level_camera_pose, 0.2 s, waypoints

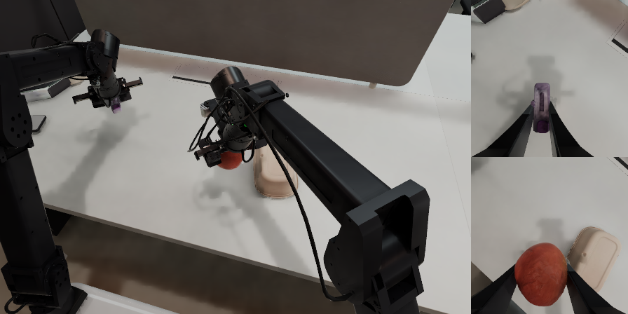R -16 496 434, -20 90 39, 89 0 46, 67. L -340 521 644, -23 84 49, 90 0 43, 25. Camera 612, 0 76 65, 100 0 0
R496624358480590539589500546067 L415630411477584549590500543025

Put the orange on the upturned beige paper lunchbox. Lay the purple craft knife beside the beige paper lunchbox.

R502624361480590539589500545026 L415630411477584549590500543000
